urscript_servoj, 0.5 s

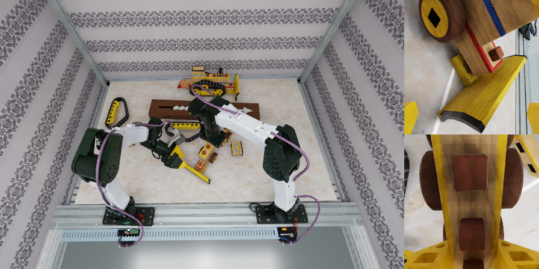R joints 45 115 102 -76 3 80, 276 -36 112, 4 -3 -100, -57 -82 0, 31. L joints -14 102 53 -44 58 44, 219 94 62, -28 -80 -53, -73 -18 66, 92. Camera -102 2 848, 49 1 -87, -1 -100 -1
servoj([0.7786, 2.0037, 1.7723, -1.3266, 0.0483, 1.3959]) # right
rq_move(169) # right
servoj([-0.2402, 1.7814, 0.9249, -0.7760, 1.0178, 0.7713]) # left
rq_move(3) # left

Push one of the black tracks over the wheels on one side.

servoj([0.7784, 2.0266, 1.7331, -1.2889, 0.0776, 1.3940]) # right
rq_move(255) # right
rq_move(1) # left
